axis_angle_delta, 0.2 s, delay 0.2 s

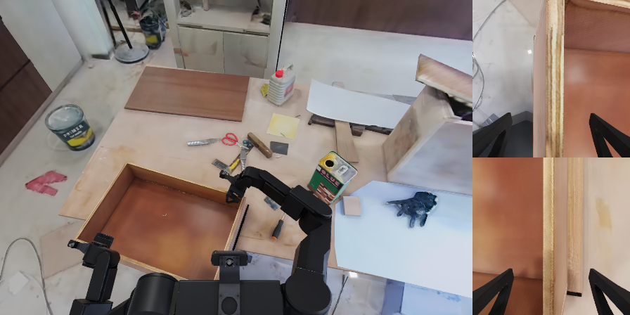R 486 5 138, -8 46 -88, 92 -30 -24, 80. L 237 539 133, 33 32 -89, 92 -30 23, 81. Camera -88 -12 1278, 57 -1 -82, 0 -100 1

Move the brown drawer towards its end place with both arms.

right position: -0.1 0.2 -0.3; rotation: 0.18 -0.13 0.97 0.2; gripper: 6.0
left position: 0.0 -0.1 -0.4; rotation: -0.97 -0.01 0.24 0.5; gripper: 6.0
